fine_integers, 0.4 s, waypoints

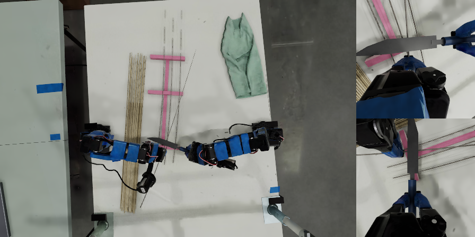R -48 -25 92, -6 34 -94, 92 -35 -18, 15. L -57 64 80, -6 -33 -94, -36 -87 33, 2. Camera 27 24 809, 6 -1 -100, -2 -100 1
-4845,-2538,9209,-23356,-15625,-2086,1464,-5651,6400,8047,27440,-5314,20,239

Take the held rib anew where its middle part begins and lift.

-7178,-2973,8269,-23277,-15323,-1800,0,-5653,6400,8037,27493,-5377,14,0
